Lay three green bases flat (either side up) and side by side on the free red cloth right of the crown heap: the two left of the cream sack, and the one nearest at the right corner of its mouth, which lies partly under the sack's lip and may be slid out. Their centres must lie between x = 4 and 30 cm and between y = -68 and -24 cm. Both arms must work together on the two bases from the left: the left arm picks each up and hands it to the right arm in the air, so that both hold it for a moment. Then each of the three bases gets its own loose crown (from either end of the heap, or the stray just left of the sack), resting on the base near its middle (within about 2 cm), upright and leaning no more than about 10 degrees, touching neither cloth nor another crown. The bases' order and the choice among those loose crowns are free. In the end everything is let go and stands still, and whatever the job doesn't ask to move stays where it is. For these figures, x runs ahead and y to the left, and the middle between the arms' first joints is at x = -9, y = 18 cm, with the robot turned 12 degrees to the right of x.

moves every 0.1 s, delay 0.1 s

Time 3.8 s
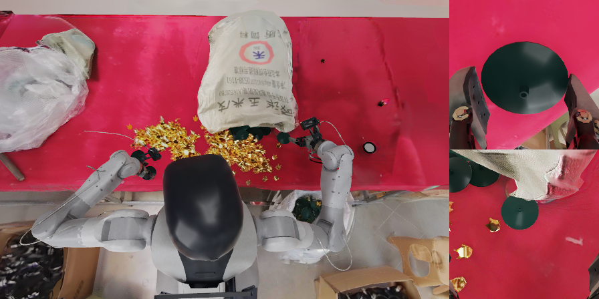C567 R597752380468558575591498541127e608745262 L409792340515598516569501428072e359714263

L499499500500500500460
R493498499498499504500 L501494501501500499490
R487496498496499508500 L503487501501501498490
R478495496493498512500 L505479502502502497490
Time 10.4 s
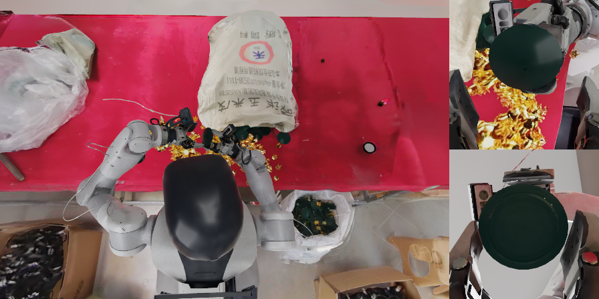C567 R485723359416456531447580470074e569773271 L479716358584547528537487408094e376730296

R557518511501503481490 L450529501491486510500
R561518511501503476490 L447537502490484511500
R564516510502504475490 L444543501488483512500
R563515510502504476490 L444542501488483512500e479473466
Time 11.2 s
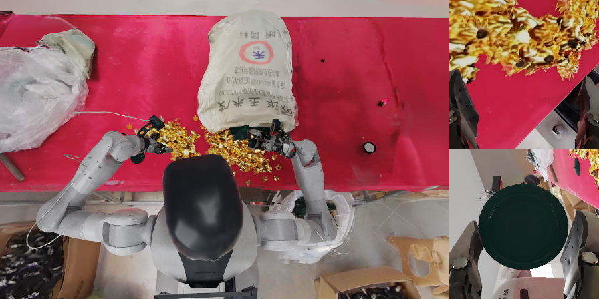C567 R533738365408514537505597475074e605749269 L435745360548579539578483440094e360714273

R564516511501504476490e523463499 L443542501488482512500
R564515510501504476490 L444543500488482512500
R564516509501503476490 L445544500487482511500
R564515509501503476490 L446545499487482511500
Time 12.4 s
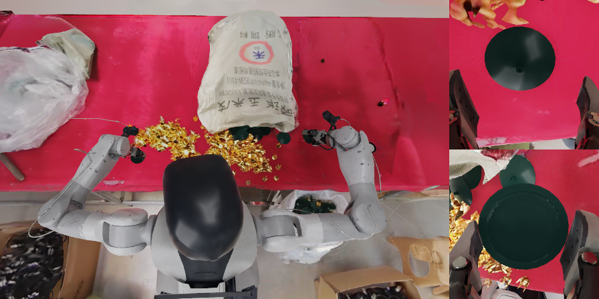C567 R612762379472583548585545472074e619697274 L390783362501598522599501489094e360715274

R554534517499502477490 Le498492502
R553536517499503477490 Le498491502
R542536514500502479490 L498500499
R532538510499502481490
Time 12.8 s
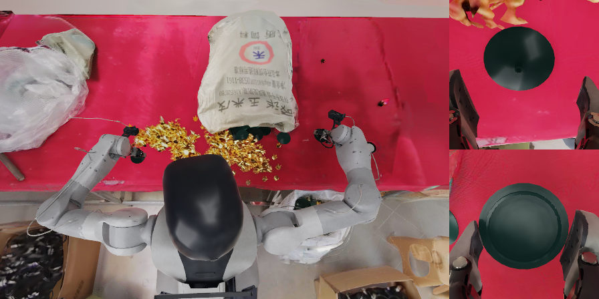C567 R632773386499587549593518469074e616690284 L390783362501598521599501489094e360713275

R518531504499501487490
R509523501499500492490e497508510
R504511500500500497490
R500503501
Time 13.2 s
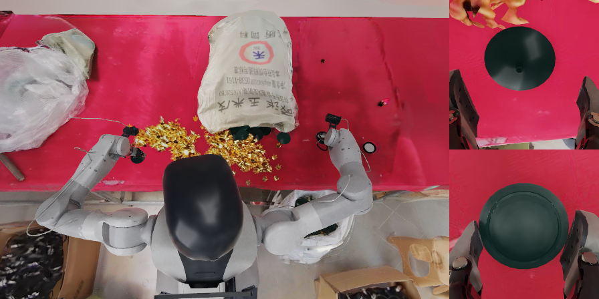C567 R641785388518586548595499468074e613692292 L390783362501598522599501489094e360713275

R500498502
R500498502
R500498502
R500498502
hold
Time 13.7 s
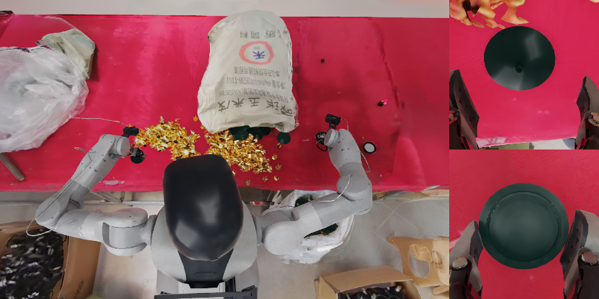C567 R641786388518586549595499467074e614692292 L390783362501598522599501489094e360713275

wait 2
R500505500 L498508501500500500491
R500510500 L497516502500500500491
R500512499 L497520500499500500494
R500511499 L499519499
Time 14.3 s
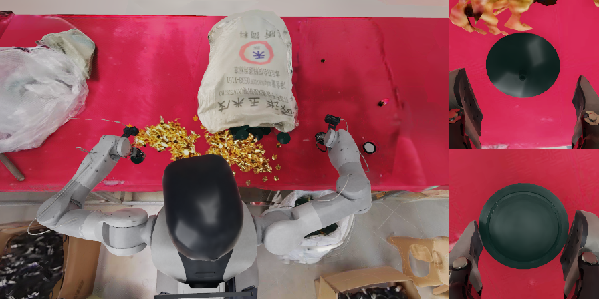C567 R641788389518585549595499468074e613693293 L389786363501597522599501489086e360714275

R500508500 L500514499
R500506500 L501511499
R500503500 L500507499
L500504499
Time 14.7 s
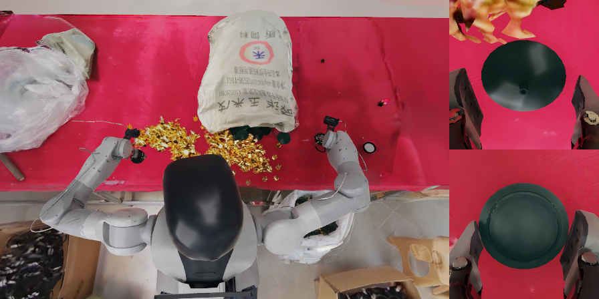C567 R641791389518585549595499468074e613694294 L389791363501598522599501489086e361716276

L500502499
Le499496501
R500501500500501500519 L500502499500500500460e499496501
R500501500500501500519 L499500500500500500460
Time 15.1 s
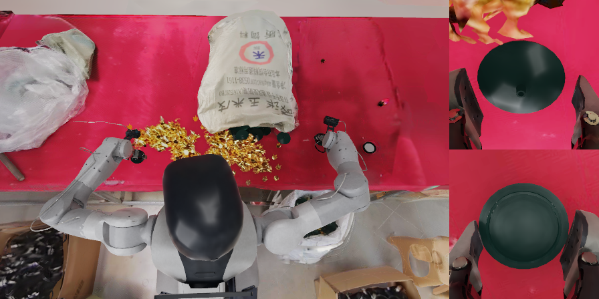C567 R641791389518585549595499467074e613694295 L390792362502598522599501489079e361716276

R499500500500500500516 L499499500500500500460
L500499500500500500460
L500500500500500500460
L500500500500500500460
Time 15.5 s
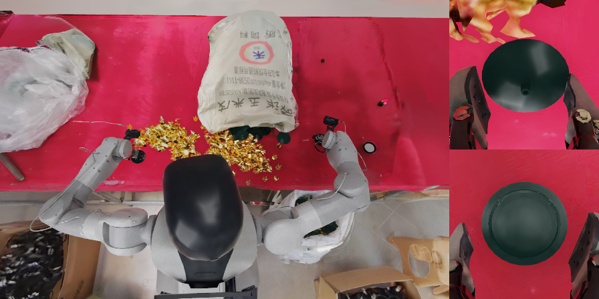C567 R641791389518585549594499467091e613694294 L389792362501598522599501489070e361715276

hold
R500489500 L502494500501501499490
R500479500 L504487500502503498490
R494464498500500504500 L507478501504505497490
R488455494499499507500 L509473501504506496490
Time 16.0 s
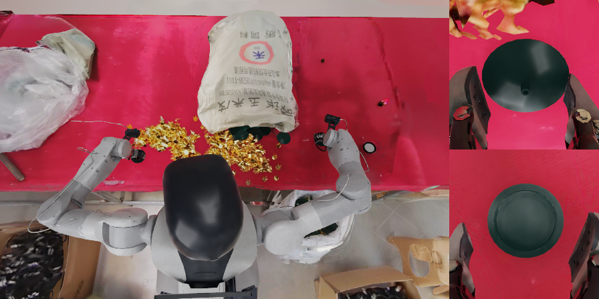C567 R640785388517586548595499467091e614693292 L391788362504597523599499486070e360713275

R474451492501498516500 L516468500505508495490
R462454488501498523500 L522465501507509494490
R457457486500498526500 L529466500508510494490
R455457486500498526500 L533469500508511494490
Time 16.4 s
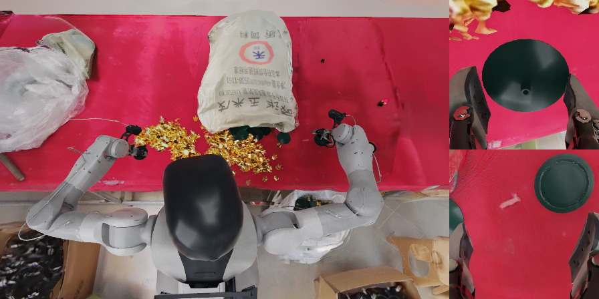C567 R630769384498588547593518469091e617690282 L397777362514595529597493476070e358707272

R452462487501498525500e507520480 L537472499507512493490
R448467489501497525500e506524484 L538474499507511493490
R442473490501497526500 L539474500508510493490
R441476491500497526500 L540473500508510493490
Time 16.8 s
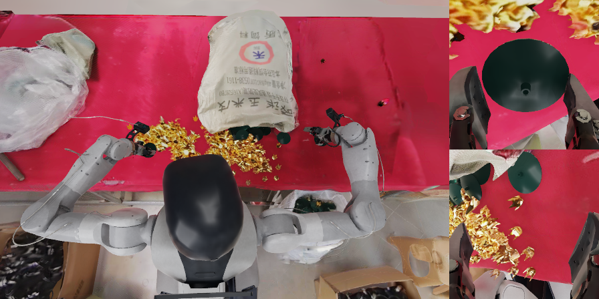C567 R607754378460580546578555472091e620699274 L414764362530589536590486459070e357703270

R438482490500496526500 L539473499507511493490
R438485490500497524500 L540473500507511493490
R436488490499497524500 L541473501508511493490
R435486490499497525500 L542473500508511492490
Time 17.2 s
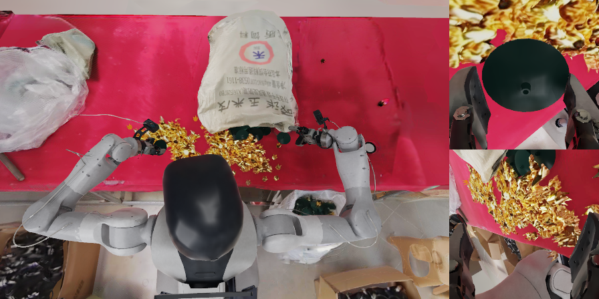C567 R581746374432559544553581474091e620707270 L430754361544581538581483444070e358704272

R437491488498496524505 L541473499508511492490
R436493487498496524505 L540472499507511492490
R437494488498497523505 L541472500507511493490
R436495486497496523500 L541472500508511493490
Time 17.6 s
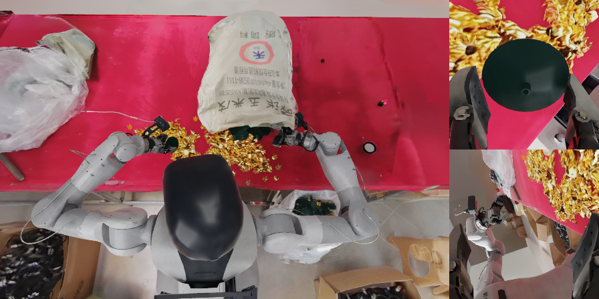C567 R554739371414529541521595477095e620707272 L446743360558572538569481430070e359710276

R436497486497496523500 L541473499508511492490
R436497486497496523500 L540474498507510492490
R435496485497495523500 L541474498507511493490e517523525
R435495486497495523500 L541474498507511493490e519522527
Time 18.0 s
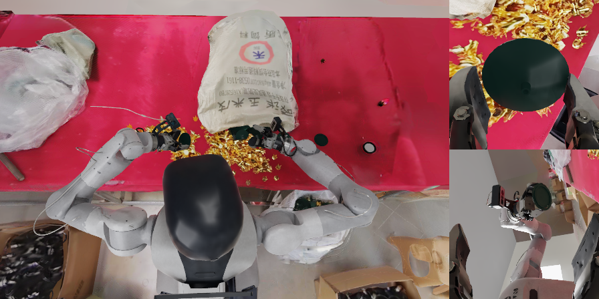C567 R528734368407496538486596476097e617698285 L463732360570562535556483419070e364717285

R435494485497495523500 L539474499507510492490
R435493484497495523500 L535476500507510493490
R442493484498496521500 L530481499505508495490
R449494485498496518500 L525484500504506496490
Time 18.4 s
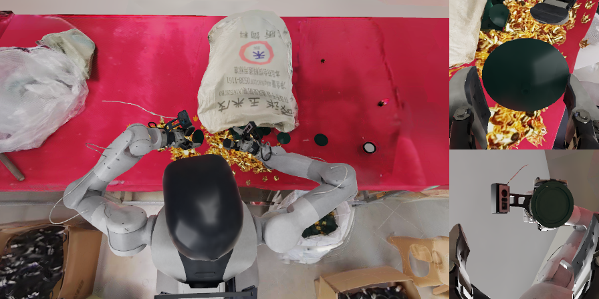C567 R502729363412466534456586474097e606701306 L478722359581551530542487410070e371724294

R465495489498497512500 L517489499503505497490
R477496493499499508500e474502524 L511493500502503497490
R489499498500500504500 L506496500
R495503498 L503499500
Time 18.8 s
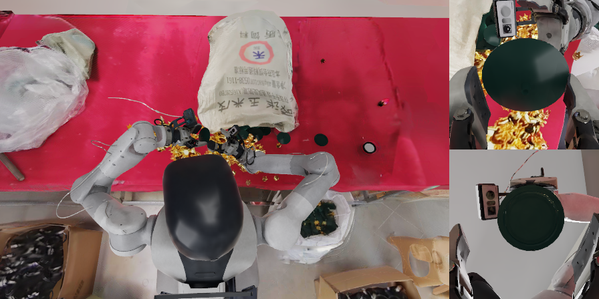C567 R488726360418452532443577471097e596706318 L484718359584546527536489408070e375726299

R501502501
hold
hold
hold
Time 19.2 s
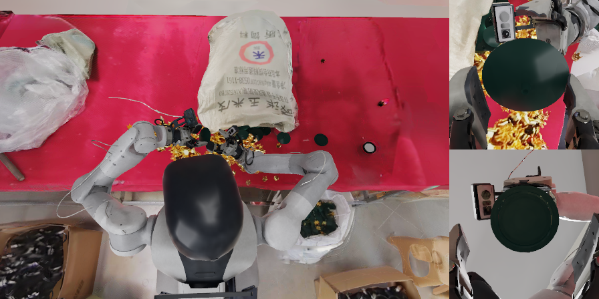C567 R488726359418452532443577471097e595705319 L484718359584546527536489407070e375726299

hold
R494495498
R488490496
R485486494
R486485496
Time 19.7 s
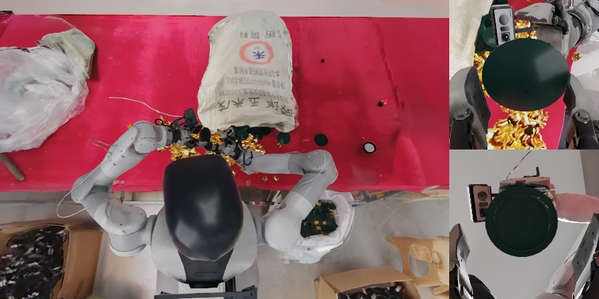C567 R485725359418453532444577471097e594705320 L484718359584546527536489407070e375726299

R489488497
R493491497
R496495498
R498496499
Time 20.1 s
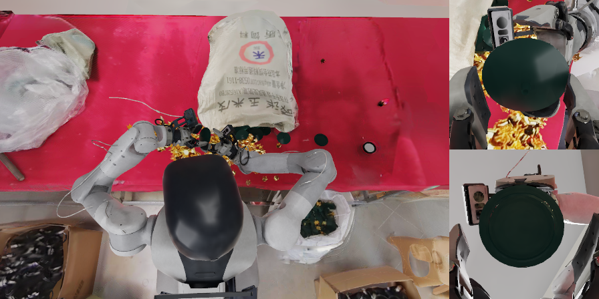C567 R482721358418452532444577471097e593704320 L484718359584546527536489407070e375726299

R499497500500499500460
R499498499500499500460
R500498500501500501460
R499498500501500501460
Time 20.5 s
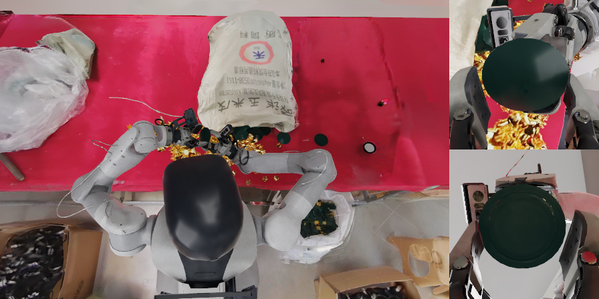C567 R481721358418452532444577470072e593704320 L484718359584546527536489407070e375726299

R499499500500500500460
R499499499500500500460
R500499499
hold
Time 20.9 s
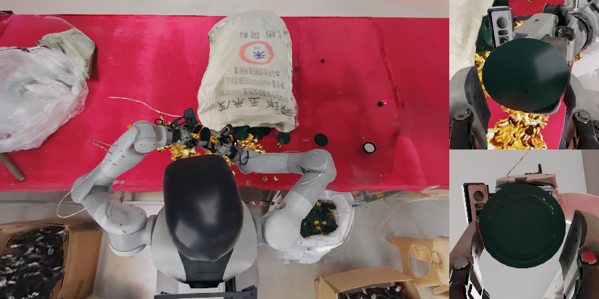C567 R481721358418452532443577471072e593705320 L484718359584546527536489407070e375726299

hold
hold
L500500499499500500525
L500500499499500500525
L500500500500500501521
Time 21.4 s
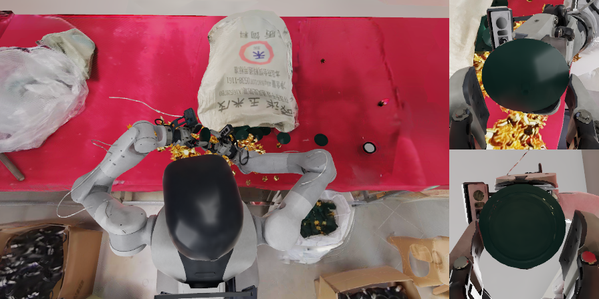C567 R481721357418452532443577470072e593705320 L484718359585546527536488407081e375726299

L499501501500500501505
L500500501
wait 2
R510505504500500497490 L492494498
R520509506500501495490 L484487496
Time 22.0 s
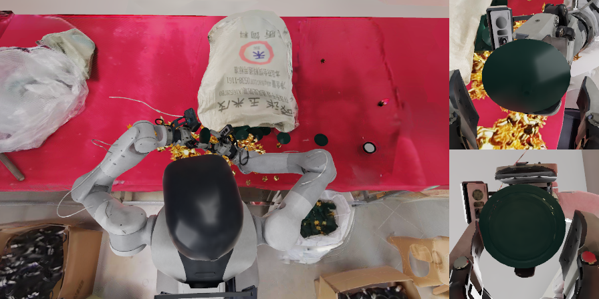C567 R481721357418452531444577470072e594704319 L484718358584547526536488407094e374725299

R536516509501502489490 L467484494
R547521510501502485490 L455485491
R556520512501504479490 L451492493
R559520510501504475490 L453496493
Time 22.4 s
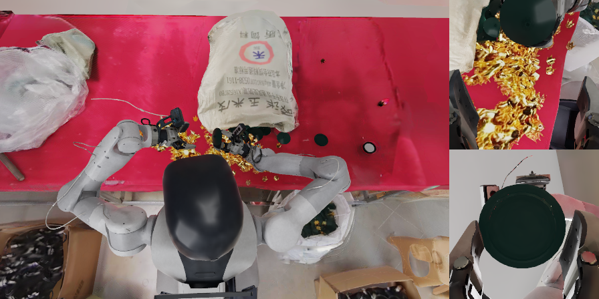C567 R497728360411468532458586472072e604699309 L470712355585546526535488407094e367719290

R561516510501504474490 L465500494
R561516510501504474490 L475500497
R562514511502505474490e522502444 L488500499
R562514512503505474490e517508450 L495500501e500502497
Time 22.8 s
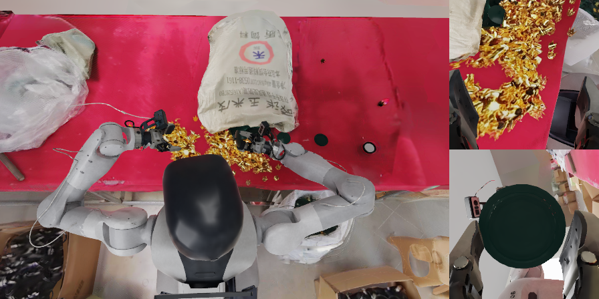C567 R521737363406504534495596473072e615691288 L458712352584547526536488407094e360712278

R562512513503505476490
R561513512502504475490
R562515510502504474490
R562517509502504473490
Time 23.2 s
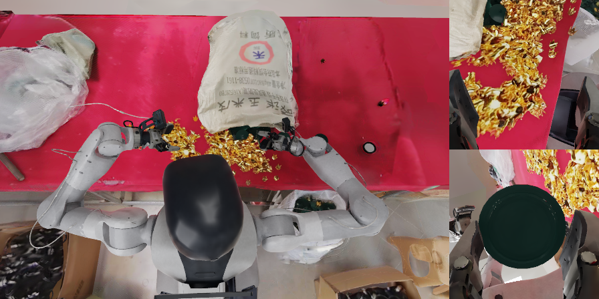C567 R546744367416537539529592475072e618688274 L457712352584547526536488407094e360713278

R562519508501504473490
R562519508501504474490e493480497
R559520509500504474490e494485499
R556520510501504474490
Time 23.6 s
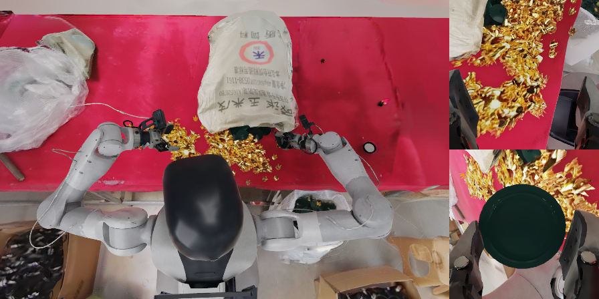C567 R572752370438566544562575475072e614677273 L457712353584547527536488407094e360713278

R554523511501503473490
R554528511500503473490
R550532514500503474490
R547535517500503474490
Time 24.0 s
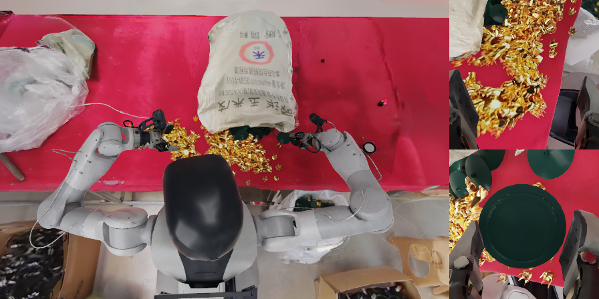C567 R595761375471583547585546472072e611671278 L457712353584547527536488407094e360713278

R542538516500503474490e494506528
R539539515500503474490e494510530
R528540511500502479490
R521542507499501483490
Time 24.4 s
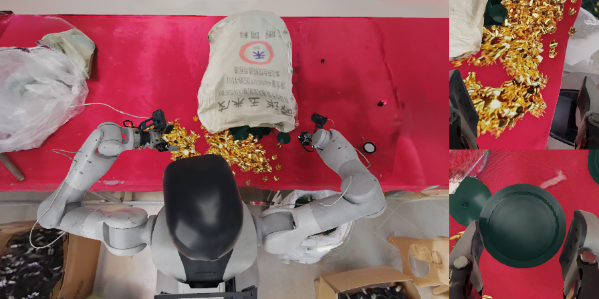C567 R613775382506587550594512468072e608673289 L457712353584547527536488407094e360713278

R513537502499501490490
R506530500499501495490
R503520499
R501514499
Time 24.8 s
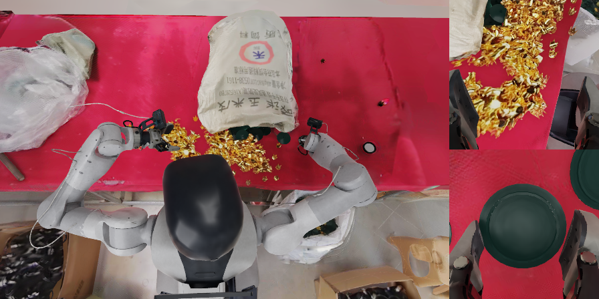C567 R618787383518585549594499467072e606678297 L457712353584547527536488407094e360713278

R501508500
R500506500
R500503500500500500521
R501501500500500500521
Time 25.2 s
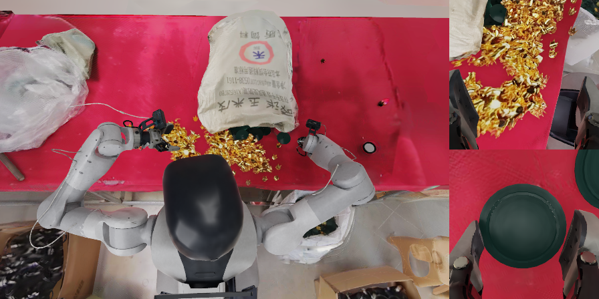C567 R618791383518585549594499467073e606680299 L457712353584547527536488407094e360713278

R501501500500500500518
R501501500500500500505
hold
hold
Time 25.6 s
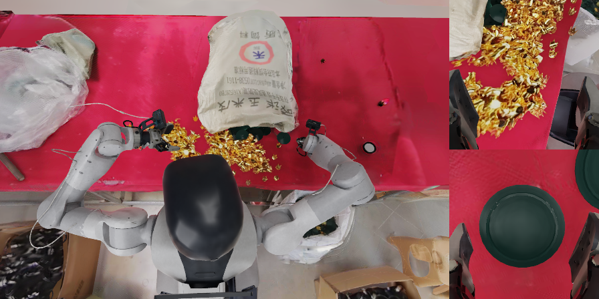C567 R618791383518585549594499467091e606680299 L457712353584547527536488407094e360713278

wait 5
R500489500
R500478500
R492470497501499499495
R484468494502497499495
R466479488503494499482
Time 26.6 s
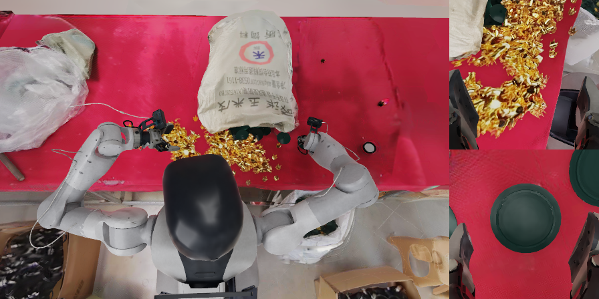C567 R616782383518585550595499468089e606675295 L457712353584547527536488407094e360713278

R455490484504493499485
R444497479504491500474e506498485
R443497479504491499481e507502487
R445502490504492500480
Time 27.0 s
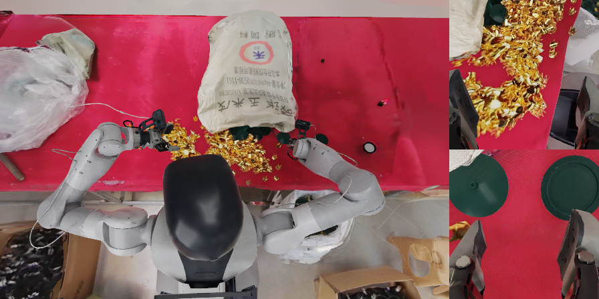C567 R598778377515581556598498478063e607671290 L457712353584547527536488407094e360713278

R449507502504492500488
R468512508502495500494
R482513510500497500500
R495507508
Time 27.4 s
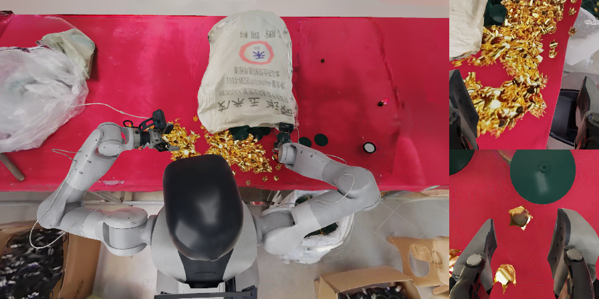C567 R581780378509578561599499487048e607674293 L457712353584547527536488407094e360713278

R499502502
hold
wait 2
R500508501
R500515503
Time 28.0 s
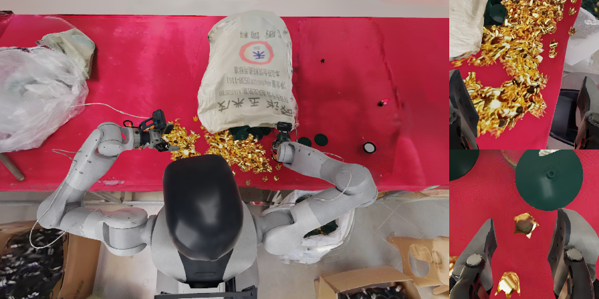C567 R581782380509578562599498487048e606676296 L457712353584547527536488407094e360713278

R500518501
R500516501
R499511500
R499507500
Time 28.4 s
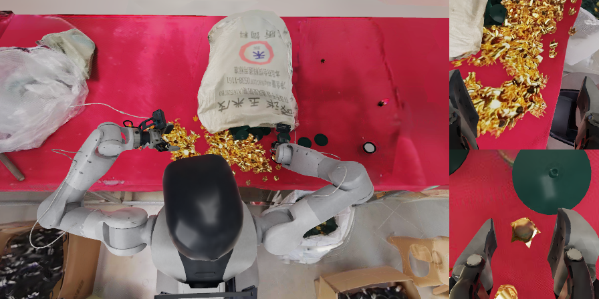C567 R581788380510578561599498487048e606679299 L457712353584547527536488407094e360713278

R499503500500500501460
R500501500500500501460
R500500500500500500465
R501500500500500500474
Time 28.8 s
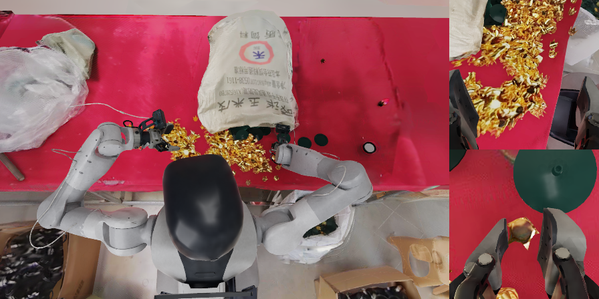C567 R580789380509578561599499487027e606680300 L457712353584547527536488407094e360713278

R501500500500500500474
R501500500500500500474
R501490499
R501480497
R507470490
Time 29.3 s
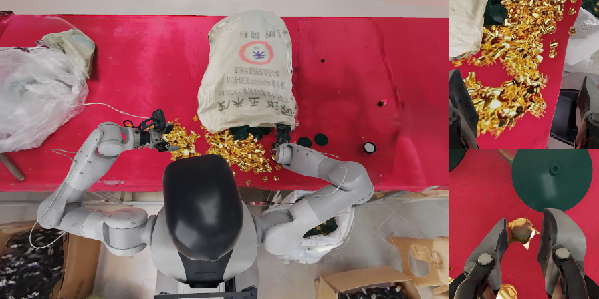C567 R581788380509579561599498487027e606679299 L457712353584547527536488407094e360713278

R514467481
R531476488
R544486498e509495471
R557495508e508503482
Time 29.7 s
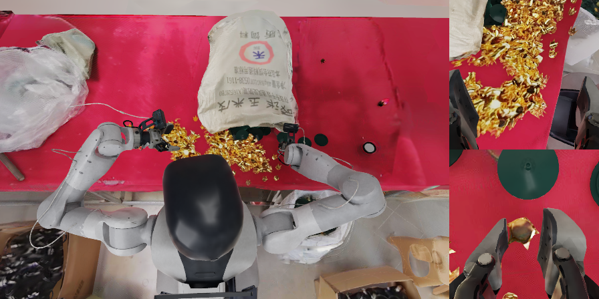C567 R589777375508579561599499489027e608672287 L457712353584547527536488407094e360713278

R558498515
R562499518
R564500518
R565501517
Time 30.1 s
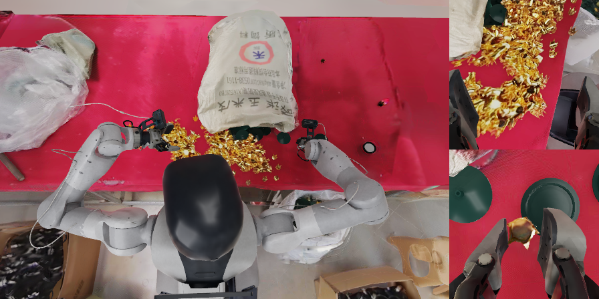C567 R612775381508578562599499489027e611675283 L457712353584547527536488407094e360713278

R563501516e508522505
R553507515e508526508
R544513514
R528517508
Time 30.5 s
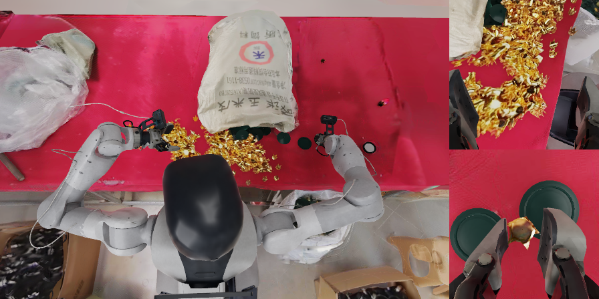C567 R635777388508578562599499488027e613682286 L457712353584547527536488407094e360713278

R517517504
R506510502
R502503501
hold
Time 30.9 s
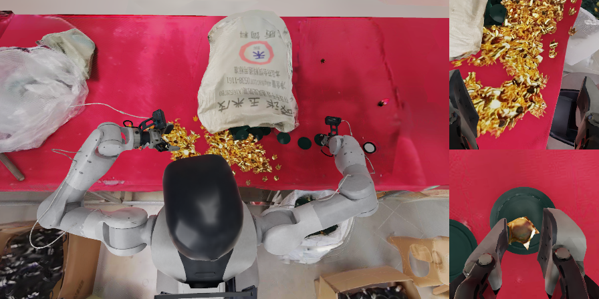C567 R641782389509579561599498487027e613687291 L457712353584547527536488407094e360713278

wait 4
R500505502
R500510504
R499511502
R499509501
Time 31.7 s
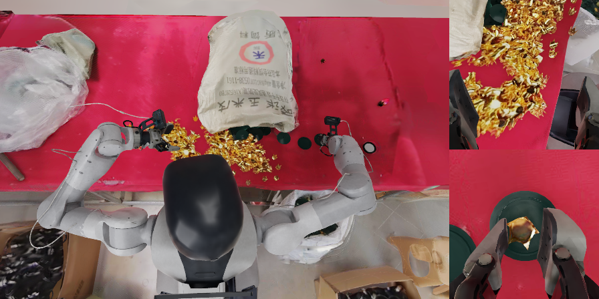C567 R641784390509578562599499487027e613688292 L457712353584547527536488407094e360713278

R500506501
R500503500
R500501500500500500521
R500500500500500500521
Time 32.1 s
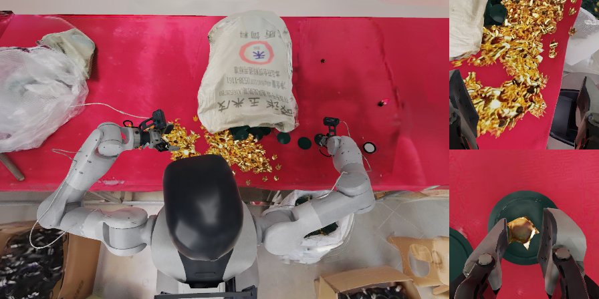C567 R641787390509578561599499487028e612689293 L457712353584547527536488407094e360713278

R500500500500500500518
R500500500500500500505
hold
hold
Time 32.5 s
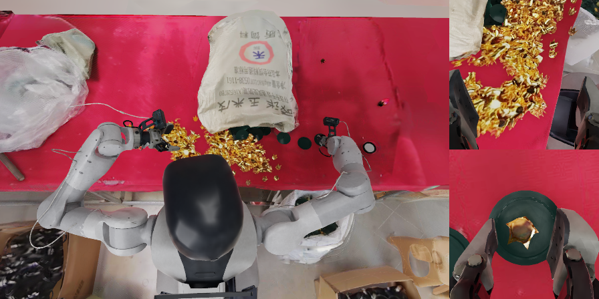C567 R641787390509578561599499487046e613689293 L457712353584547527536488407094e360713278

hold
R499490500
R499479500
R487476497503501497514
R476480493506503494514
R455489488508504493533
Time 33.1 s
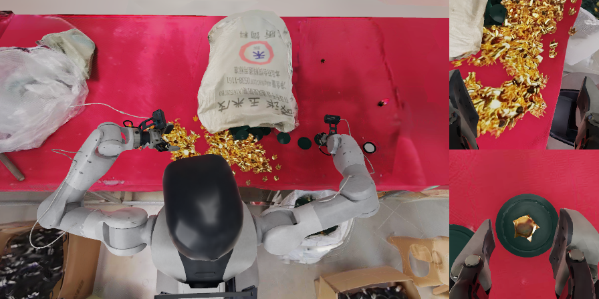C567 R638779390514576564599495485055e613686289 L457712353584547527536488407094e360713278

R446495485510505491526
R438499482510504490540e508510485
R437500482510504490528e509522492
R441504492509504493529
